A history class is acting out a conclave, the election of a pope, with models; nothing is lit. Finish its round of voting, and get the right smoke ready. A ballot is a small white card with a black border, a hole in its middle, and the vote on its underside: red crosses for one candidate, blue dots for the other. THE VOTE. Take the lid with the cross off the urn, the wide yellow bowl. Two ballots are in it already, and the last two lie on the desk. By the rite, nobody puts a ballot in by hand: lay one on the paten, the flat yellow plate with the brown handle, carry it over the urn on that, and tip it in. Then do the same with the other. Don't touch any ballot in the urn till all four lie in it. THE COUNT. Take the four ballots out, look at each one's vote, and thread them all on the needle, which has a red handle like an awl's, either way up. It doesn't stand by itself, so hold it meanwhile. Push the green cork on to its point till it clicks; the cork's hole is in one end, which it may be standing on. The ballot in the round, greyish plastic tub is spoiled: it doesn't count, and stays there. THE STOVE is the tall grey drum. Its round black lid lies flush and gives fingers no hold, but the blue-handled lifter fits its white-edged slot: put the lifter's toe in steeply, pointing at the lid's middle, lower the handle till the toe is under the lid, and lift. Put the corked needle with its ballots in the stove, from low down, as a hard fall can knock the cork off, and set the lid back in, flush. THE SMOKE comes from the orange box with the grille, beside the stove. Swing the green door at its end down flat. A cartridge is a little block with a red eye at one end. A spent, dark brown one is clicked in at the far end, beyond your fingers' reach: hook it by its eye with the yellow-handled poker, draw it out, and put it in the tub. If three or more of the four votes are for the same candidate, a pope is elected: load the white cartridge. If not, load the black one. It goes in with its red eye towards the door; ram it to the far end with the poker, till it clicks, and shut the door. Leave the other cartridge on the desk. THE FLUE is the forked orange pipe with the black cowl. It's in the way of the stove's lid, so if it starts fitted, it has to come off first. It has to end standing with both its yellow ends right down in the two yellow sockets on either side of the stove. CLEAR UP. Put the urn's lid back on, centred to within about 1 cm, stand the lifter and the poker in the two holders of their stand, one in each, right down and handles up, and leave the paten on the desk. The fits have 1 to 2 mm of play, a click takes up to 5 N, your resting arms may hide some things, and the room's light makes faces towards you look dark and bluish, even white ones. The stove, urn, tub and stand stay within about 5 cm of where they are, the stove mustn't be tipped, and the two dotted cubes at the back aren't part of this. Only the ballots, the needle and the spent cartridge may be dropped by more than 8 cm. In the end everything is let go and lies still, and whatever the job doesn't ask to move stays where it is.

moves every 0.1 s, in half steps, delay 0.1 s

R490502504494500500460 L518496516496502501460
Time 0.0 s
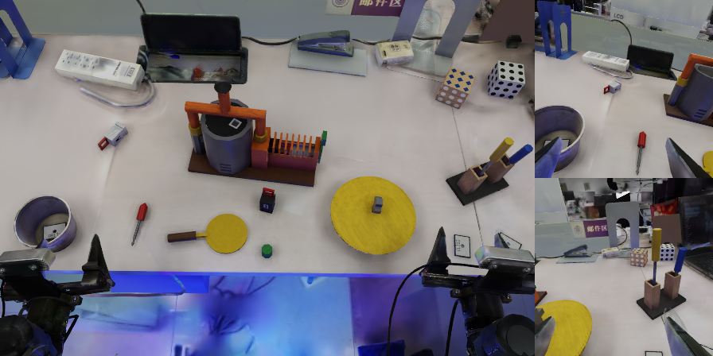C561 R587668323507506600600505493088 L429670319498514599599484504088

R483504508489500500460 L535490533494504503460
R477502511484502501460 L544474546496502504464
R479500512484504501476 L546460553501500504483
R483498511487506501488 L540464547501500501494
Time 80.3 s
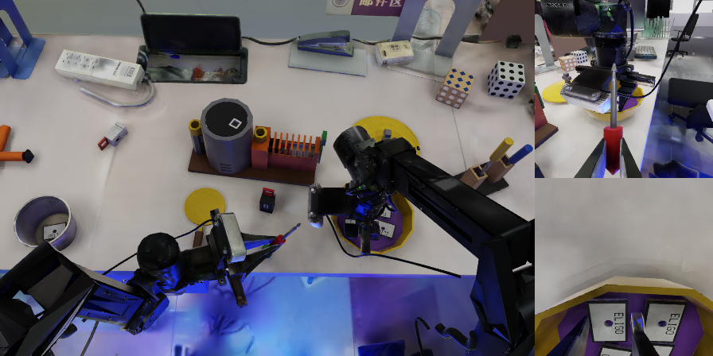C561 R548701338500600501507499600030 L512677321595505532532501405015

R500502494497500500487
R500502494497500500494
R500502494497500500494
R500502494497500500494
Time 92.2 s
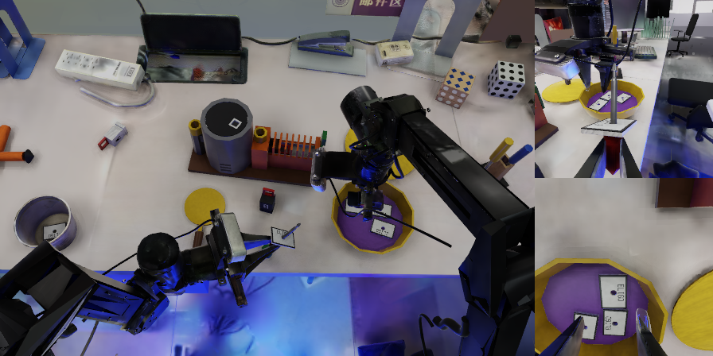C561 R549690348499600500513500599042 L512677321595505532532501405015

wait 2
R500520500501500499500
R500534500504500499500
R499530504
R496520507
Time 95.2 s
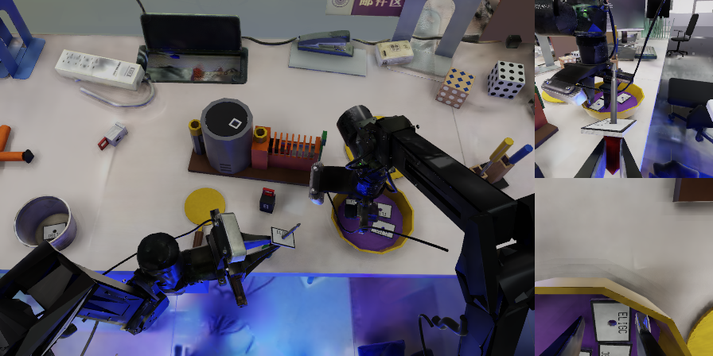C561 R549701348500600501513499599038 L512677321595505532532501405015

R499502504501500501487
R500502503503500500487
R500502503501500499487
R500502503500500500494
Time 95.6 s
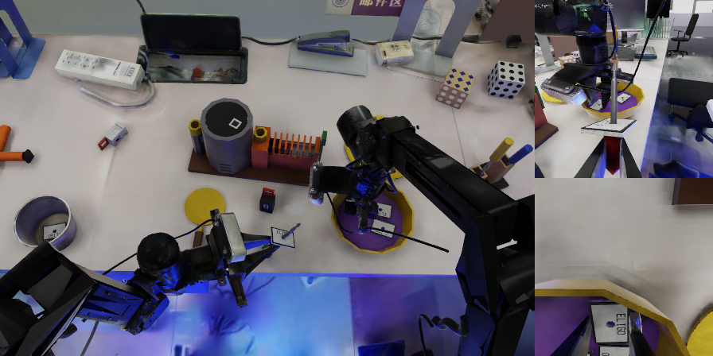C561 R549701348500600502513498599029 L512677321595505532532501405015

R500502503500500500494
R500502503500500500494
R500502503500500500504
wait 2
R501478501
R501454501
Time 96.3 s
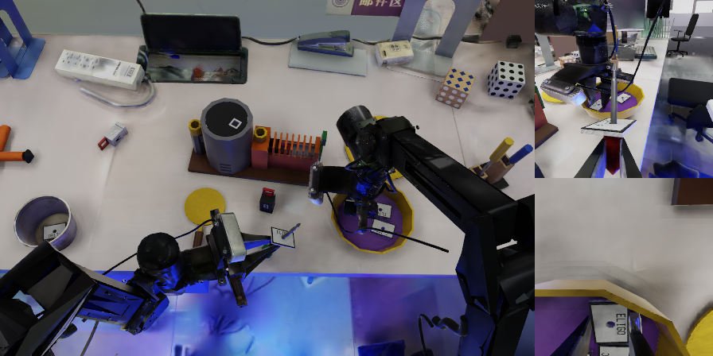C561 R549701348500600502513498599029 L512677321595505532532501405015

R490432487496502507500
R481420471491504511500
R461412454485508522500
R449410441481510529500
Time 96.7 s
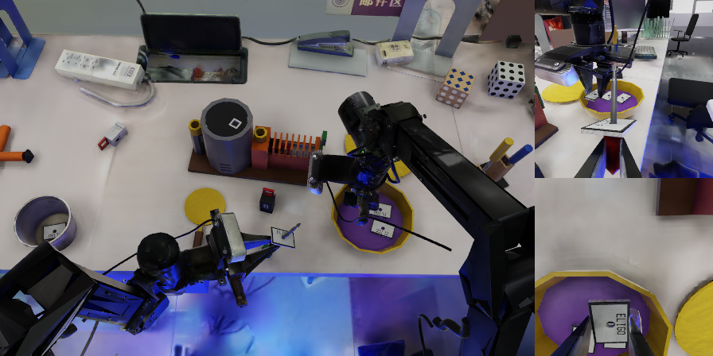C561 R545689347494600500515501599029 L512677321595505532532501405015

R442412434478510535500
R438412432478512535500
R436418431477512536500
R435420429478512538500
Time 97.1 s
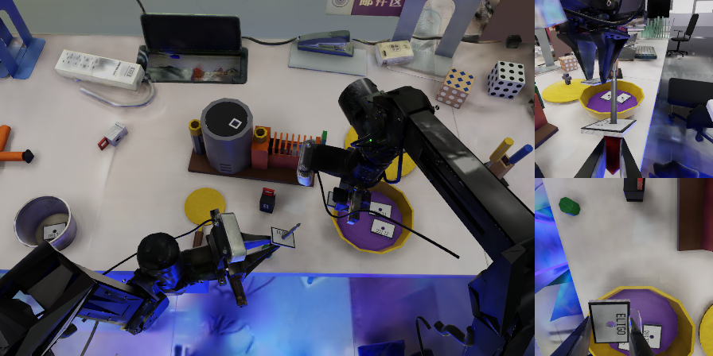C561 R534675337472596491520515597029 L512677321595505532532501405015

R436428434478512538500
R436434437478512538500
R456454451481510527500
R474468467488506517500
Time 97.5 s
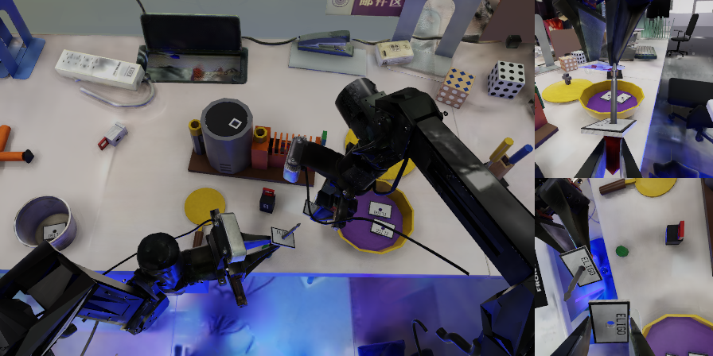C561 R523666328453587483523530593029 L512677321595505532532501405015

R488478479493504510500
R489480480494502511500
R486478480494502511500
R488478481496500510500
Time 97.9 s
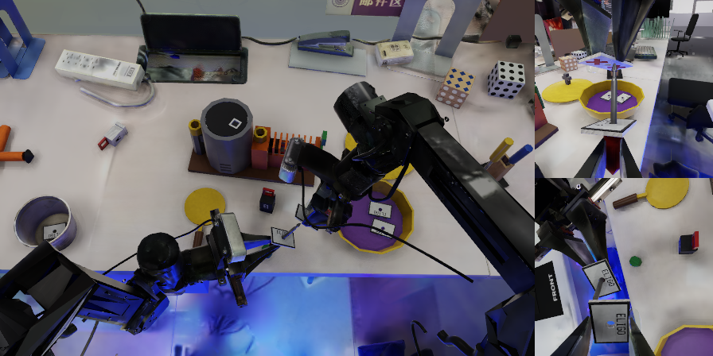C561 R521664326449584482524534591029 L512677321595505532532501405015

R493482484497500506500
R499484487
R500486489
R500486489
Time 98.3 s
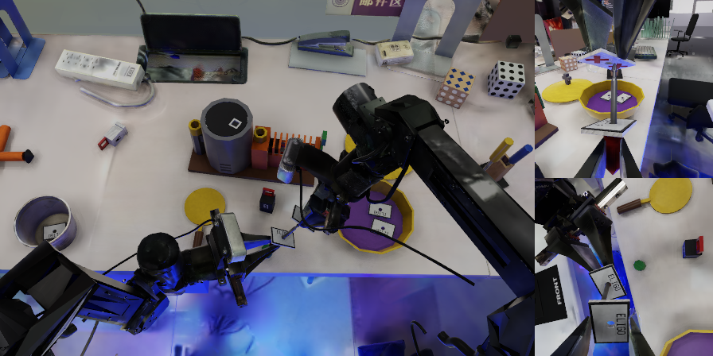C561 R520664325447583482523535591029 L512677321595505532532501405015

R499486490
R499488490
R500492494
R500496497
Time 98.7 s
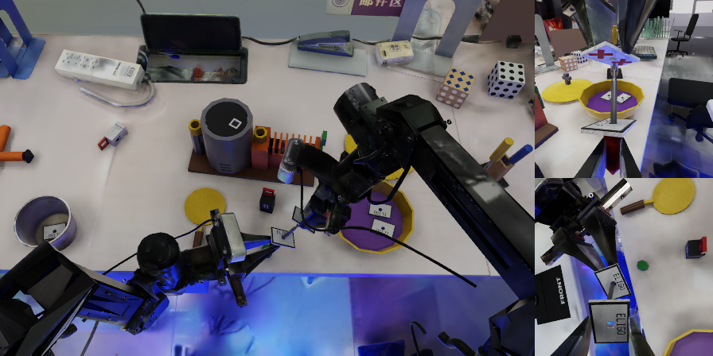C561 R520662324447582481523536591029 L512677321595505532532501405015

hold
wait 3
R499500499503502500500
hold
R499502499
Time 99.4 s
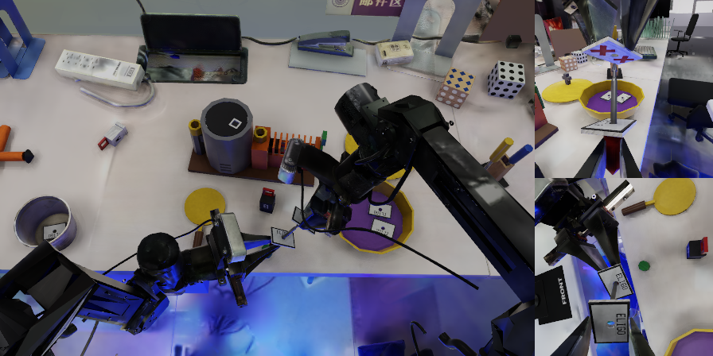C561 R520662324446582482523535591029 L512677321595505532532501405015

R497508500
R496510499
R496510499
R497510500
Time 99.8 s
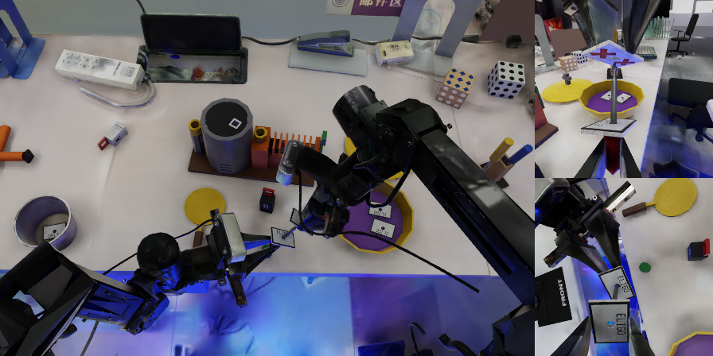C561 R519663323446582482523535591029 L512677321595505532532501405015

R497510500
R496508501
R497506500
R500504500
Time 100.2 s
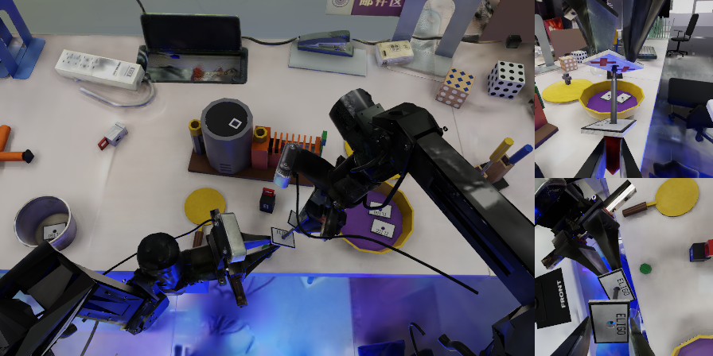C561 R518664323446582482523535591029 L512677321595505532532501405015

R497512500
R493518498
R487524498
R487524498
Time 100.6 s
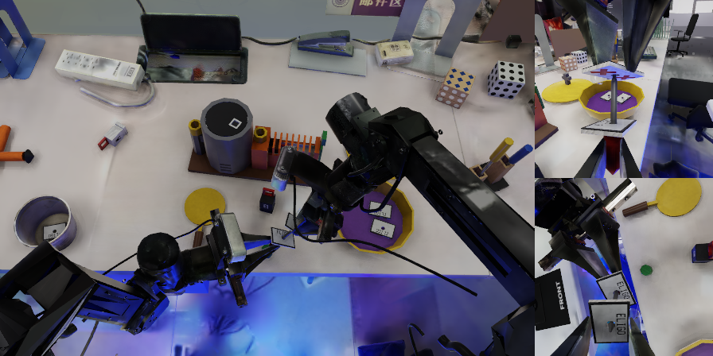C561 R517666323446582482523535591029 L512677321595505531531501405015

R487520498
R492516500
R493514498
R492514500
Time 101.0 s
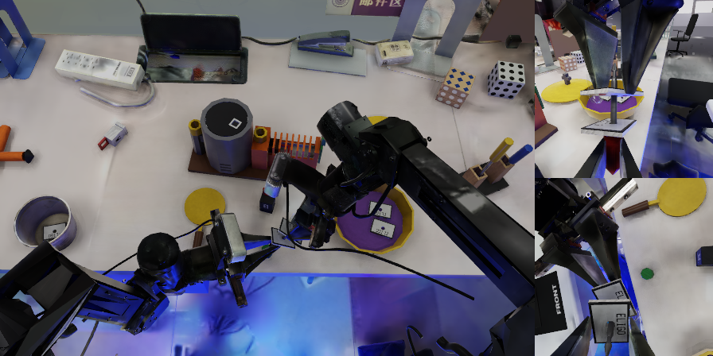C561 R515669322446582482523535591029 L512677321595505531531501405015

R490516498
R490516498
R493512498
R497508500
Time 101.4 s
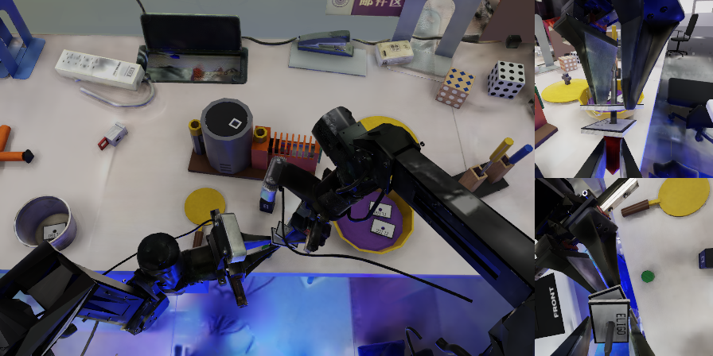C561 R514671322446582482523535591029 L512677321595505531531501405015

R497504500
hold
hold
hold
hold
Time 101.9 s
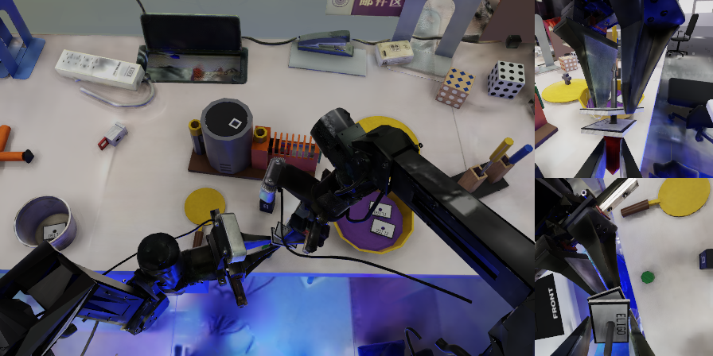C561 R513672322446583483524535591029 L512677321595505532531501405015

hold
hold
hold
R500500500501500501514
R500500500501500501514
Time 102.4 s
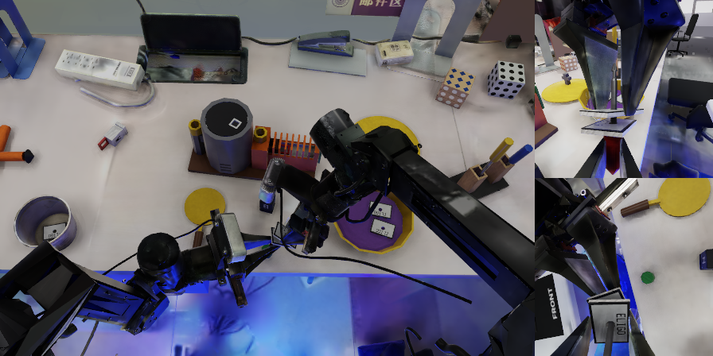C561 R513672322446583483524534591032 L512677321595505532531501405015

R501500501500500500510
hold
hold
hold
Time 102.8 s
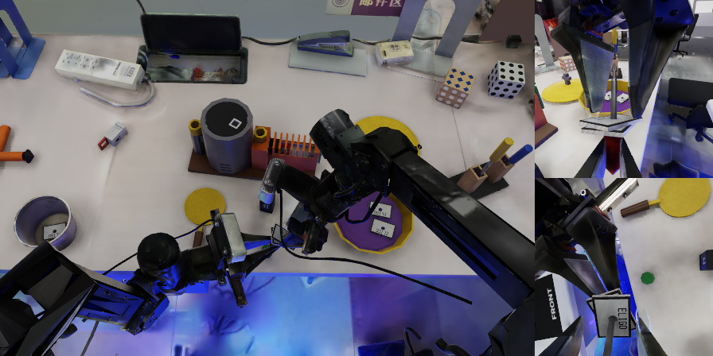C561 R513672322446583483524534591042 L512677321595505532531501405015

hold
R514480503
R527460508
R537450509501502499500
R539448506
R538468502497510494500
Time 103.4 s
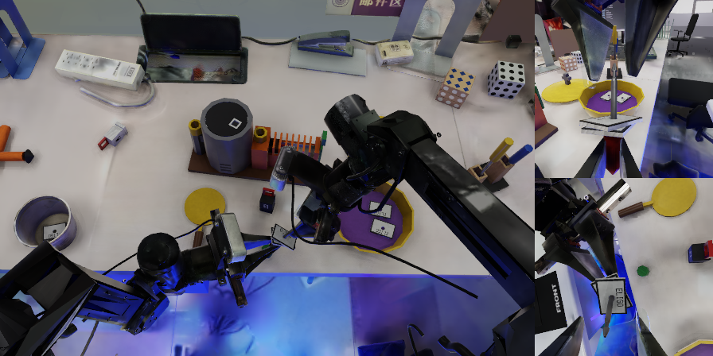C561 R519664324446583484525534591042 L512677321595505532531501405015

R537488501495518491500
R540508504493528487500
R544518511492534483500
R543524519493538481500
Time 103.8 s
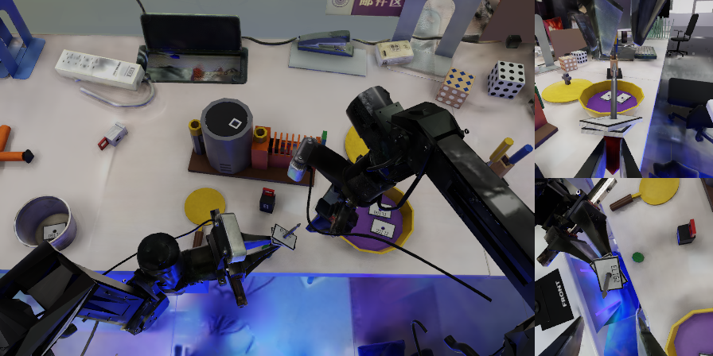C561 R526663325449585488540535584042 L512677321595505532531501405015

R542526523495540480500
R542528523495542480500
R542528526495542483500
R543530528495540483500
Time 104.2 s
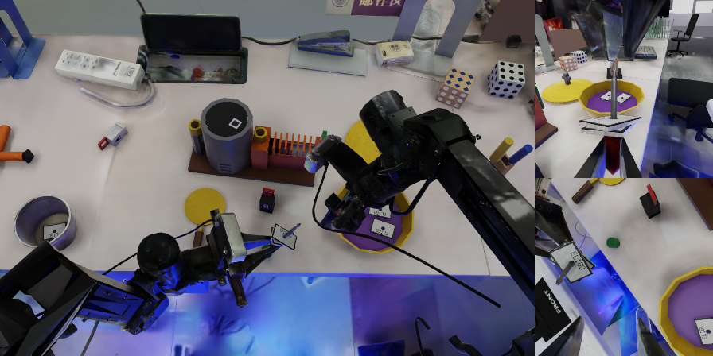C561 R533668328457590496563533570042 L512677321595505532531501405015

R542530529495540483500
R542530529495540480500
R540532528495540480500
R542536529493542481500
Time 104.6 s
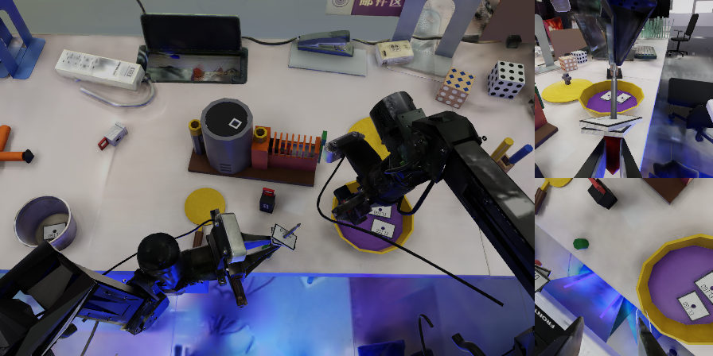C561 R540672333466594502581528551042 L512677321595505532531501405015

R542536529493542481500
R542536529493542481500
R543536528492540480500
R543536528492540480500
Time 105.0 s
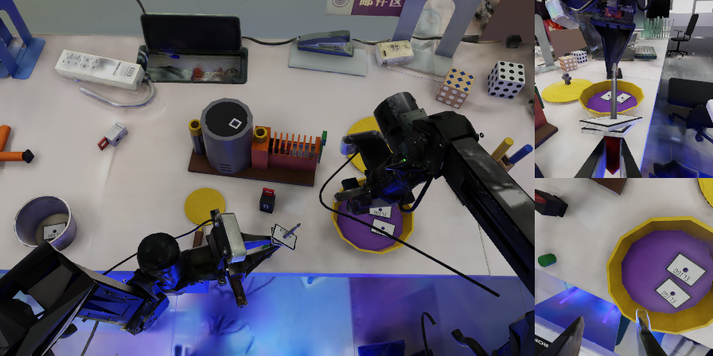C561 R547678338477597504594521528042 L512677321595505532531501405015

R543534531495542480500
R542532532496542482500
R539530529496538482500
R531522520497526486500
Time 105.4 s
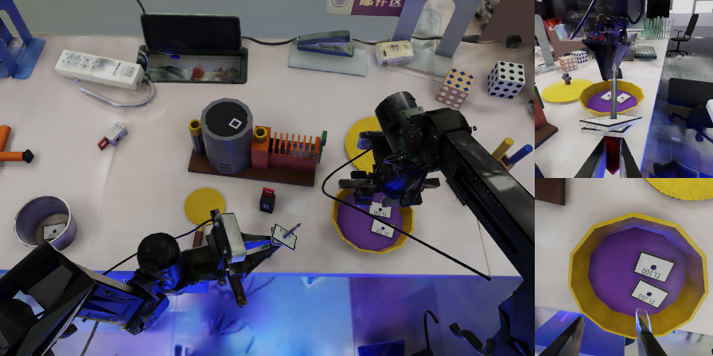C561 R554684342488599504599512504042 L512677321595505532531501405015

R525518517499522487500
R522516517497520489500
R524516516497520489500
R522514512499516490500
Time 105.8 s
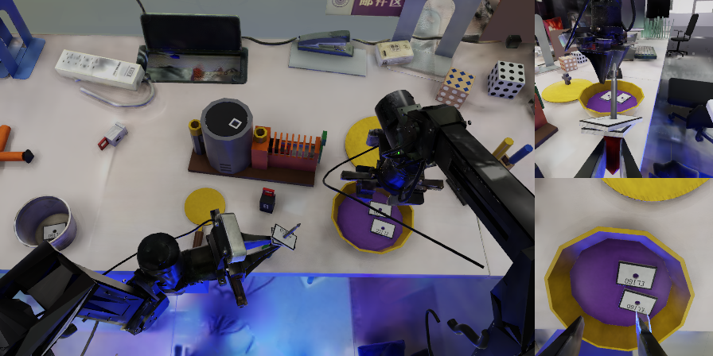C561 R557687345493600503599507491042 L512677321595505532531501405015

R518510507499512490500
R517510509499510490500
R517510509497512491500
R520512509497512491500
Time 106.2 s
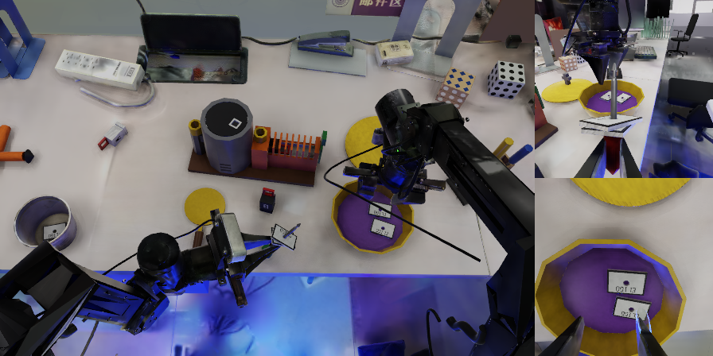C561 R559689346496600502599504485042 L512677321595505532531501405015

R517510506499510493500
R513508504499506493500
R508504503500502494500
R507504502
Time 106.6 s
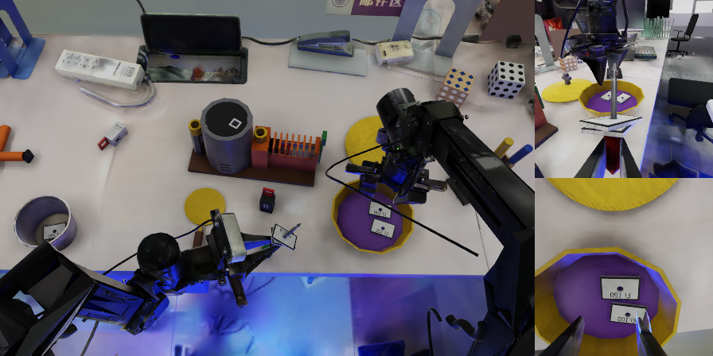C561 R560690347498600501598503480042 L512677321595505532531501405015

R507502502
R507502502
R506502500
hold
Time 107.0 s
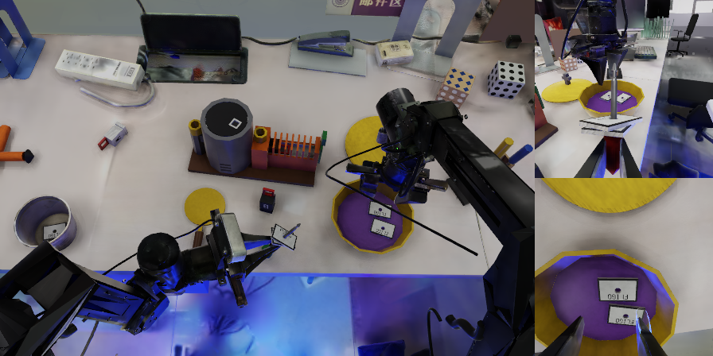C561 R561690347499600501598501480042 L512677321595505532531501405015

hold
hold
hold
R501520499499500501515
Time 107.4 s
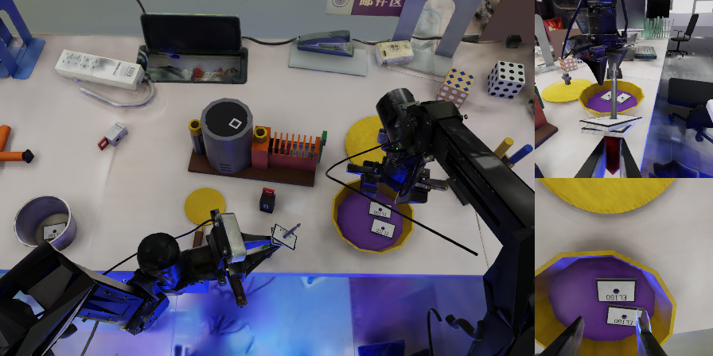C561 R561690347500600502598501480042 L512677321595505532531501405014

R503534497499500501515
R503534500499500501509
R500526503
R499524504
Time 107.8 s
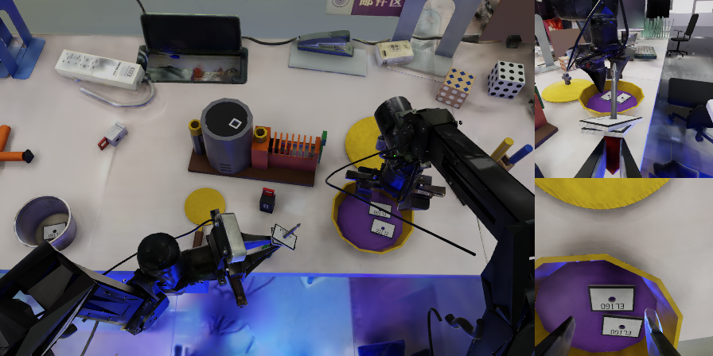C561 R562695347500600500598500480056 L512677321595505532531501405014

R499522501
R499518501
R499512501
R499512504
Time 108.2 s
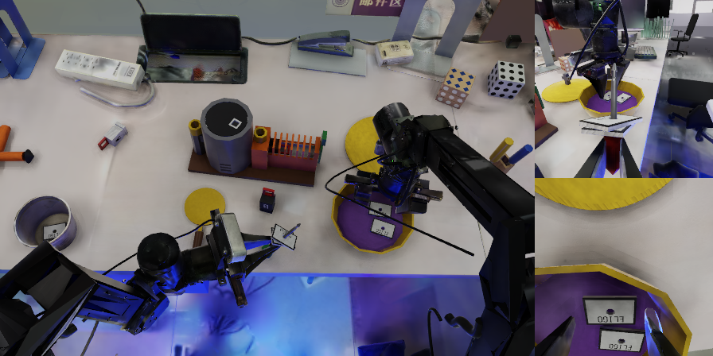C561 R562699347500600500598500480056 L512677321595505532531501405014

R499514501
R499516501
R499512501
R499506501
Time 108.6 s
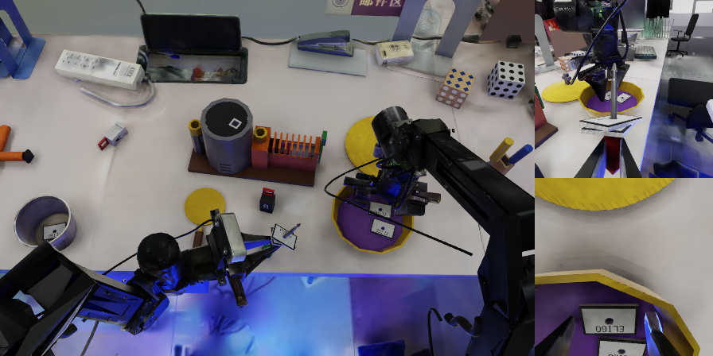C561 R562701347500600500598500480056 L512677321595505532531501405014

R499504501
R500504503
R499504501
R499504501
R497504503
R499504501
R500504503
R500504503
R499504501
R500504503
R500504503
R499504501
R500504503500500500494
R500504503500500500494
R497504503500500500487
R497504503500500503487
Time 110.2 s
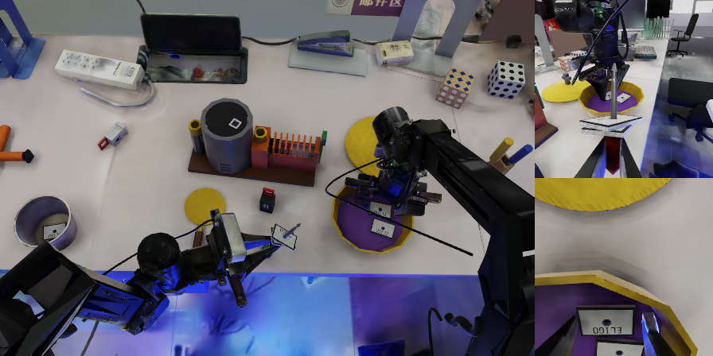C561 R563701347501600501598499480048 L512677321595505532531501405014

R494504503500500503487
R494502500500500503487
R494502500500500503494
R494502500500500503494
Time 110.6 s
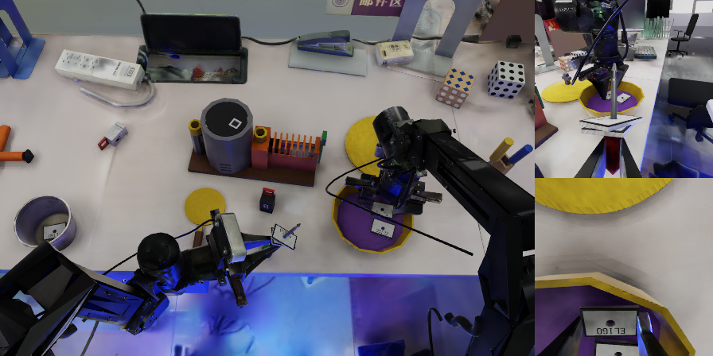C561 R563701347501600501598499480043 L512677321595505532531501405014

R494502500500500503494
R494504500500500503504
R494502500
R493502501
R494502500
R494502500
R494502500
R494502500
R494504500
R494504500
R493502501
R493502501
R494502500
R494482500
R494460500
R486442491497500506500
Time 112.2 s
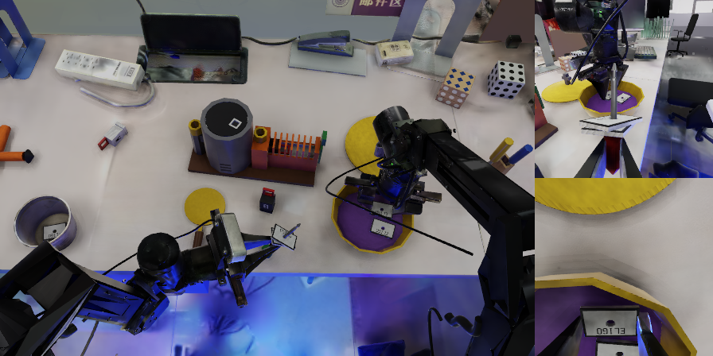C561 R561700347498600501598502480043 L512677321595505531531501405014

R481436483494502506500
R457434467490504515500
R440434455487506524500
R429432449485508528500
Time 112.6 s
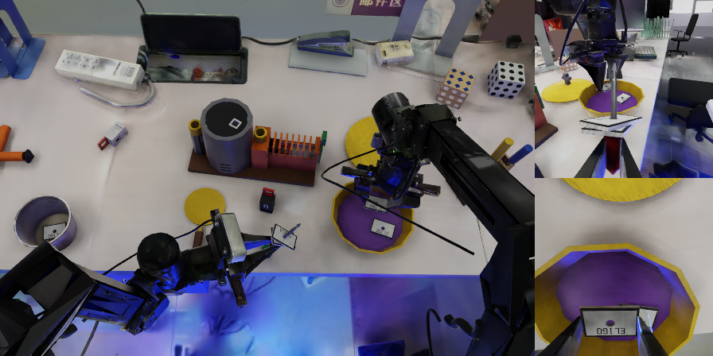C561 R554690344490599497597509478043 L512677321595505531531501405014

R426430449485510528500
R426432449485510528500
R427430448484510529500
R427430448484510529500
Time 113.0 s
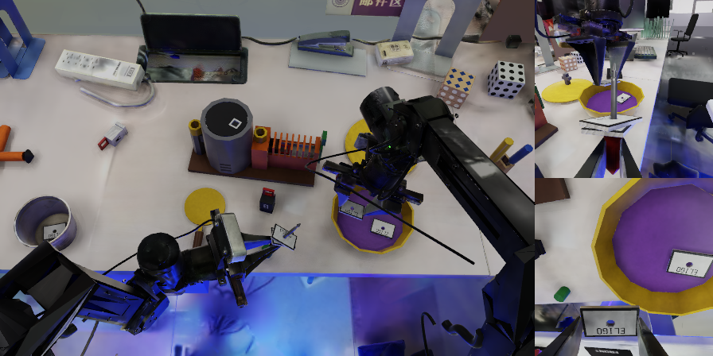C561 R540679336471595490593525472043 L512677321595505531531501405014

R426430449484510529500
R427430450484508529500
R430432451485508528500
R444442459488508522500
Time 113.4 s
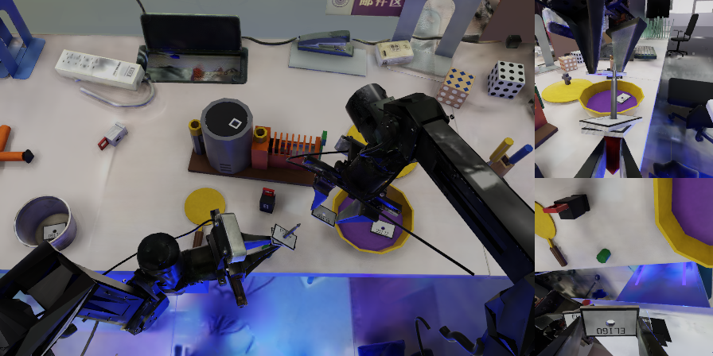C561 R526669329454587483586539466043 L512677321595505531531501405014

R457450467490506518500
R478468480494504511500
R492480489497502506500
R499486493
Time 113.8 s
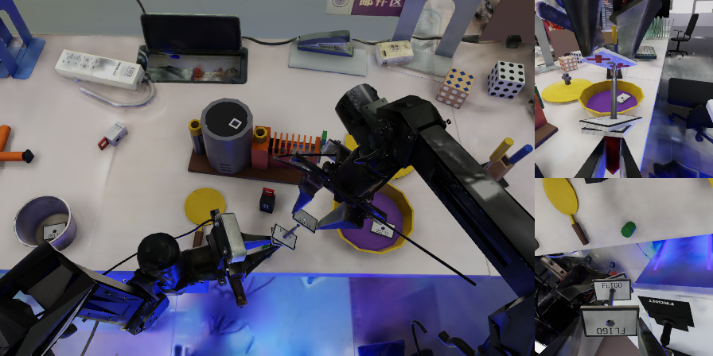C561 R521664325447583481582544462043 L512677321595505531531501405014

R502488493
R502488493
R500488494
R500490494
R501494496
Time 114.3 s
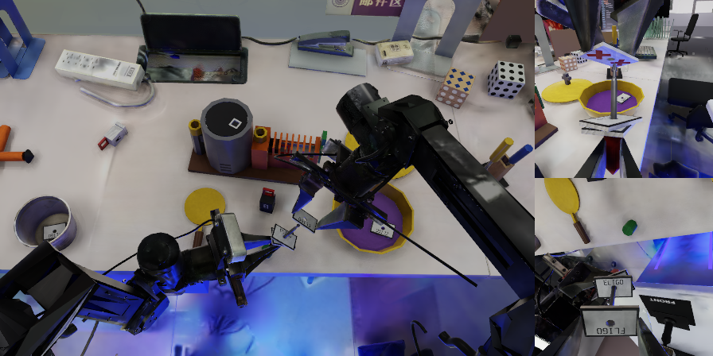C561 R521663325447582481581544462043 L512677321595505531531501405014

R500496497
hold
hold
hold
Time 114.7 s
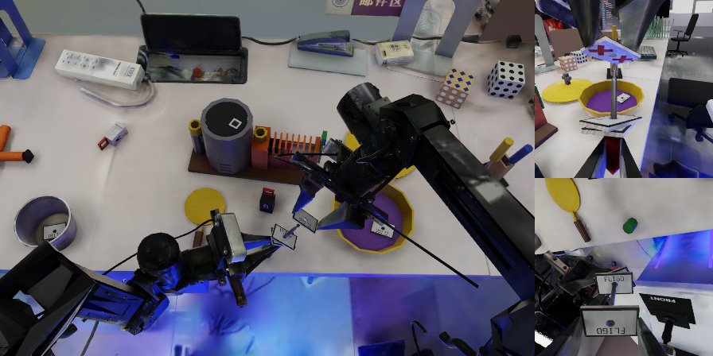C561 R521663325447582481581544462043 L512677321595505531531501405014

hold
R499500499501502499500
R497502497503502497500
R497502497504502496500
R499504499506502494500
R500504500
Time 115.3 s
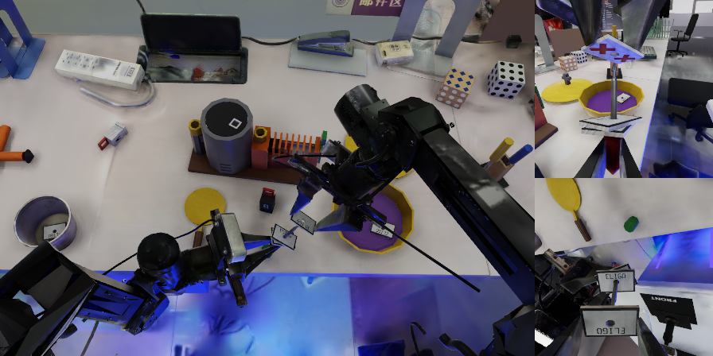C561 R520662323447583483581543462043 L512677321595505531531501405014

R501504501
R500508503
R499512501
R499512501
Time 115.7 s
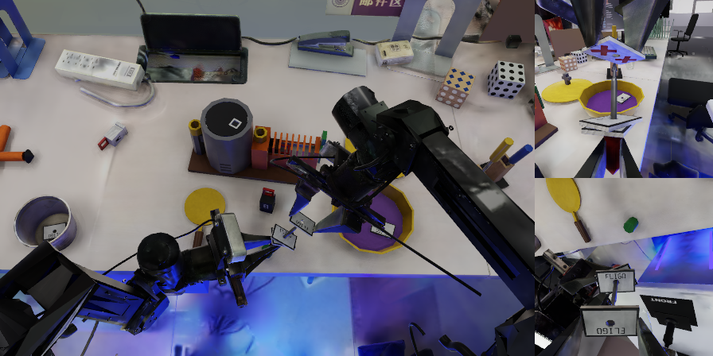C561 R519663323448584483582543462043 L512677321595505531531501405014

R499512501
R497510503
R496512501
R499510501
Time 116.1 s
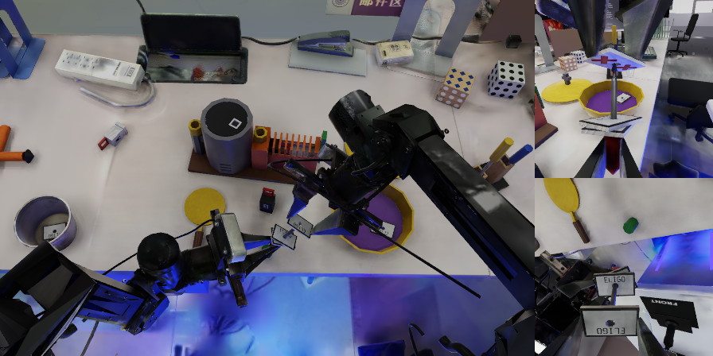C561 R519664323448584484582543462043 L512677320595505531531501405014

R500506503
R494514500
R489522497
R487522498
